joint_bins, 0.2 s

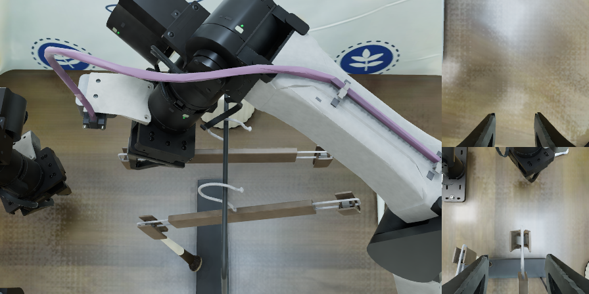R joints 59 115 135 -83 -16 -28, 194 97 306, -2 51 -86, 100 2 -1, 44. L joints 1 77 42 -49 12 -32, 224 280 72, 12 -20 -97, 52 -82 23, 30. Camera -83 -8 808, 48 1 -88, 2 -100 0

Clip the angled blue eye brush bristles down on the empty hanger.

128 129 128 128 128 128 126 134 121 113 156 115 147 86
